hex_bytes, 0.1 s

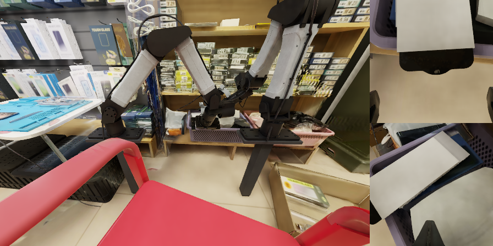R 201 284 670, -60 69 41, 56 0 83, 0. L 98 356 566, -5 81 59, 100 2 5, 98. Camera 669, 0 50 87, 100 1 0

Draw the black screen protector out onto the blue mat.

800800800800800800FFF808806824800800800000
